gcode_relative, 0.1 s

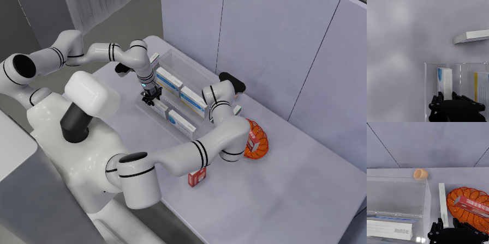R 474 -145 118, 34 8 -94, 4 -100 -7, 29. L 389 132 78, 15 0 -99, 99 -4 15, 25. Camera -189 -528 1315, 40 35 -85, 65 -76 -1

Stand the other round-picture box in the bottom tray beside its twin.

T1 G91 G1 X0.0 Y0.0 Z0.0 A0.0 B0.0 C0.0 S28.9
T2 G91 G1 X0.1 Y0.5 Z2.1 A0.0 B0.0 C0.0 S33.8
